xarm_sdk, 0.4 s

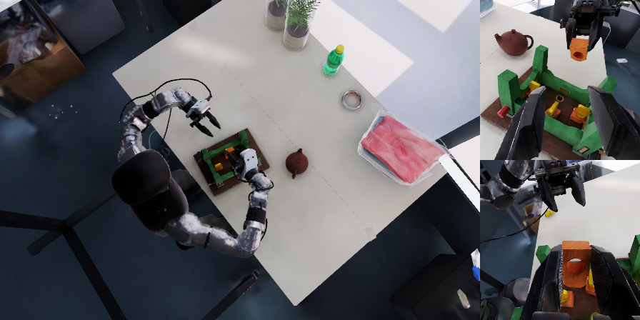R 273 -7 172, 1 97 -23, 96 -7 -28, 24. L 272 91 176, 19 -95 -25, -94 -25 23, 38. Camera 107 -282 1257, 15 21 -97, 79 -61 -1
right.set_servo_cartesian([272.7, -7.5, 172.2, -129.4, -68.5, 37.0])
right.set_gripper_position(246)
left.set_servo_cartesian([272.3, 90.6, 175.7, 137.9, -70.1, -34.7])
left.set_gripper_position(397)

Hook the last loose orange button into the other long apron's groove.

right.set_servo_cartesian([273.4, -6.8, 129.3, -167.3, -41.8, 71.7])
right.set_gripper_position(0)
left.set_servo_cartesian([278.8, 143.6, 181.2, 176.0, -62.1, -58.4])
left.set_gripper_position(402)
